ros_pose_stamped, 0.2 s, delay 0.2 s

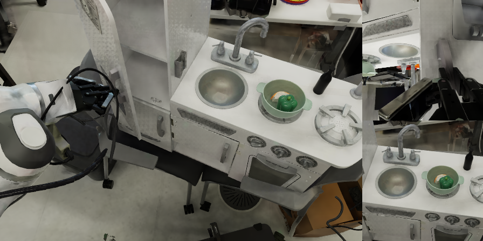R 687 85 420, 47 -66 -59, 82 57 1, 15. Camera 207 12 1034, 51 -11 -86, -21 -98 0
pose: {position: {x: 0.6874, y: 0.0854, z: 0.4196}, orientation: {x: 0.415, y: 0.788, z: -0.208, w: 0.405}}
gripper: {position: 0.0146}

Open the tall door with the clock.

pose: {position: {x: 0.6910, y: 0.1807, z: 0.4204}, orientation: {x: 0.459, y: 0.759, z: -0.240, w: 0.394}}
gripper: {position: 0.0002}
